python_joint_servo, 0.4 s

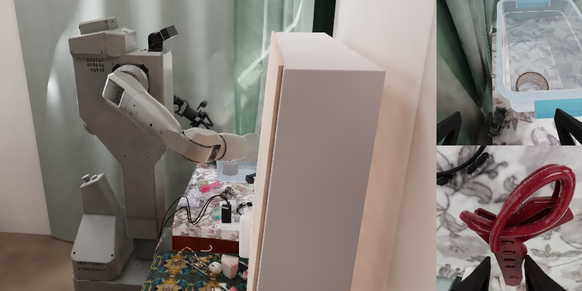R joints -68 -40 93 92 57 46 49, 606 -90 65, 20 9 -98, -38 92 1, 31. L joints -53 1 21 -155 7 44 18, 278 289 226, 84 -6 -53, -8 -100 -1, 89. Camera 560 -1747 873, -11 93 -34, 99 12 0
right.servo_j([-1.190, -0.699, 1.627, 1.600, 1.003, 0.806, 0.853])
right.gripper.move(0.031)
left.servo_j([-0.926, 0.020, 0.371, -2.705, 0.125, 0.771, 0.320])
left.gripper.move(0.089)

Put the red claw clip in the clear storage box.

right.servo_j([-1.234, -0.706, 1.614, 1.656, 0.928, 0.841, 0.921])
right.gripper.move(0.000)
